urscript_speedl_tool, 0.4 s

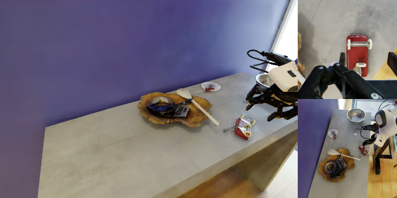R 375 347 439, -12 93 36, 83 29 -48, 70. Camera 436, -1 54 84, 100 2 0

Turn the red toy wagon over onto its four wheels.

speedl(in_tool([0.000, 0.000, 0.000, 0.00, 0.00, 0.00]), a=5)
rq_move(52)
